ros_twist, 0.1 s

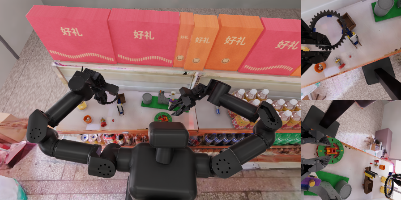R 356 -60 114, -25 63 -74, 93 36 0, 32. L 370 370 161, 0 1 -100, -95 32 0, 14. Camera -167 46 1088, 53 3 -85, 8 -100 1

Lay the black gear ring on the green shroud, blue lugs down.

right_twist: {linear: {x: 0.000, y: 0.000, z: 0.000}, angular: {x: 0.00, y: 0.00, z: 0.00}}
right_gripper: {position: 0.033}
left_twist: {linear: {x: 0.024, y: -0.392, z: -0.010}, angular: {x: 0.06, y: -0.24, z: -0.91}}
left_gripper: {position: 0.000}
